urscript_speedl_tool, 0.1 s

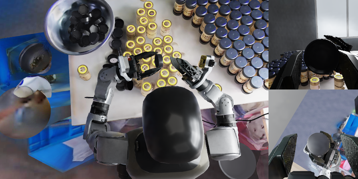R 125 714 316, -73 -43 53, -18 87 46, 60. L 61 705 308, 91 -37 18, 21 5 -98, 45. Camera 949, -1 96 29, 100 1 0

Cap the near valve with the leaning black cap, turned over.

speedl(in_tool([-0.012, 0.001, 0.022, 0.07, 0.05, 0.14]), a=5) # right
rq_move(68) # right
speedl(in_tool([0.001, -0.004, 0.001, 0.00, 0.00, 0.00]), a=5) # left
rq_move(152) # left
